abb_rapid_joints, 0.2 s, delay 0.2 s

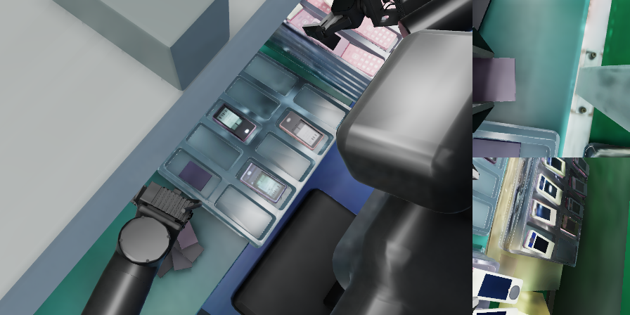R joints 22 -9 -26 -152 12 71 50, 361 -340 224, 79 19 -58, 24 -97 2, 107. L joints -68 56 -105 -116 137 6 63, 357 183 61, 17 -1 -99, 18 -98 4, 47. Camera 146 206 944, 18 -24 -95, -80 -60 0
T_ROB_R: MoveAbsJ [22.5,-9.5,-25.7,-151.9,11.6,71.4,49.5], vmax, fine, tool0;
T_ROB_R: g_MoveTo 106.6;
T_ROB_L: MoveAbsJ [-68.3,55.9,-105.2,-116.3,137.5,6.4,63.2], vmax, fine, tool0;
T_ROB_L: g_MoveTo 46.8;

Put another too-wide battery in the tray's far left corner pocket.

T_ROB_L: MoveAbsJ [-64.1,37.5,-101.1,-106.7,135.3,7.3,69.5], vmax, fine, tool0;
T_ROB_L: g_MoveTo 41.1;
